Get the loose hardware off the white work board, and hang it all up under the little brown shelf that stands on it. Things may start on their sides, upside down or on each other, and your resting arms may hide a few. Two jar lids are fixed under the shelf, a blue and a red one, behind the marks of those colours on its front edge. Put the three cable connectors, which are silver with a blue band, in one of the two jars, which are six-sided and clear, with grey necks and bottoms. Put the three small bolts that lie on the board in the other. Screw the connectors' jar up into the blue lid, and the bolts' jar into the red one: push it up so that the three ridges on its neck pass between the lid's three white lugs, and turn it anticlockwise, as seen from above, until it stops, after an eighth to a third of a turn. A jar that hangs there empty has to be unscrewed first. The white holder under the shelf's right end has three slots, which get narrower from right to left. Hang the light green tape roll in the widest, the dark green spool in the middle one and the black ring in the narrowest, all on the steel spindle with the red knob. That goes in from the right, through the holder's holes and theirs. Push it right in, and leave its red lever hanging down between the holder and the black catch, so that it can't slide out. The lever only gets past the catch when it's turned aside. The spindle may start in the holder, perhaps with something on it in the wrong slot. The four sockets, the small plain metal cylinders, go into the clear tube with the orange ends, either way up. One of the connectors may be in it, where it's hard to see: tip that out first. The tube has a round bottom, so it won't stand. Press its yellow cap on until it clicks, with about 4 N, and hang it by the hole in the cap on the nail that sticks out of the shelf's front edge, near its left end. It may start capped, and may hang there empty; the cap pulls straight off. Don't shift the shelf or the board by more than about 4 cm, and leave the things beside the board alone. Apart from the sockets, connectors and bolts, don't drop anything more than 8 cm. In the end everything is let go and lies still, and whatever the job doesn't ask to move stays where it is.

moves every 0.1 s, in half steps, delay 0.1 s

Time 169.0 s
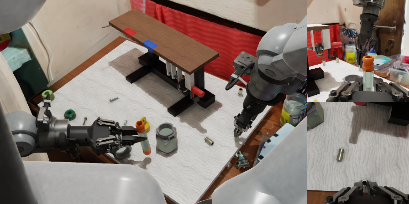C544 R533674390479596517559499580011e568535313 L479654380598519508508499400020e332592350

R500410500
R499428508
R503472508e486482490
Re490492504
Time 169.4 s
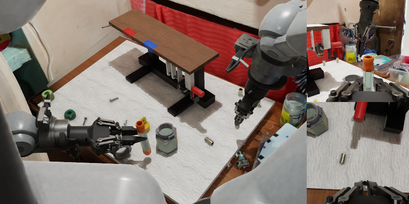C544 R533663390479596517559499580011e566531309 L479654380598519508508499400020e332592350

hold
hold
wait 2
L502498498504502501490e500498500
L506490489515510504490e500494502
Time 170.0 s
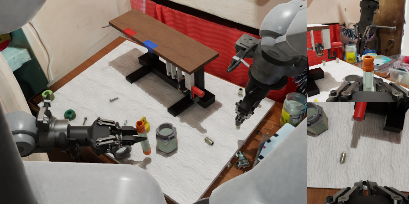C544 R534663390479596517559499580011e566531309 L479654379598519508508500400020e333592351

L511482482528520507490e503488504
L512476478541528511490e505484507
L511476480549532516490e505478507
L506480487554534519490e505476507
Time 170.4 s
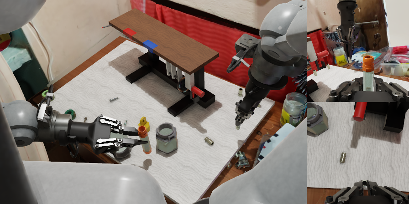C544 R534663390479596517559499580011e566531309 L480652374596528495488527404020e333589351

L500482500558532520490e507474507
L496486515559526522490e505474505
L494486523556522521490e505476505
L493484528548518518490e505480503
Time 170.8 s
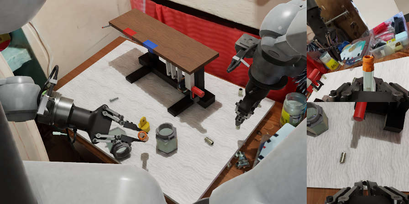C544 R534663390479596517559499580011e566531309 L479651375589544491465555425020e334585352

L493488528537512514490e505484503
L499488518524506508490e502490502
L501494508509502503490e502496502
L502496502
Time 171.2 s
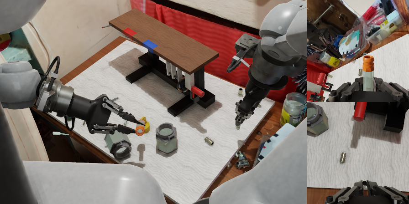C544 R534663390479596517559499580011e566531309 L477649380584554496454567442020e335582353

hold
hold
hold
L503502506504504501490e505500505
L509512515516510507490e515502518
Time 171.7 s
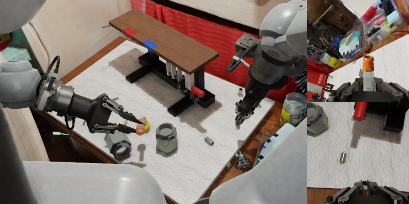C544 R534663390479596517559499580011e566531309 L477649380584554495453568443020e336582354

L517522529527518514490e530506533
L528526544535524516490e544512545
L537526559544526517490e554516552
L542524566545524516490e558520551
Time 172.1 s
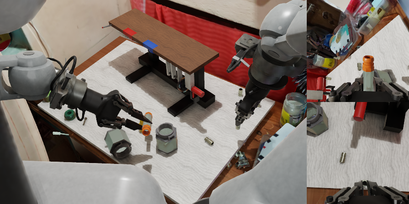C544 R534663390479596517559499580011e566531309 L482655389576565498438573471020e344584362

L546518567543522515490e559524547
L545510563539518514490e554524541
L538502554530512509490e544520531
L524498534517506505490e527514518
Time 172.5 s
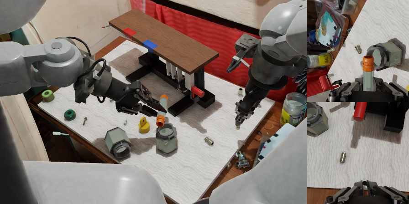C544 R534663390479596517559499580011e566531309 L491658401570571507428570502020e353588370

L509500515507502503490e511506506
L502500502
hold
hold
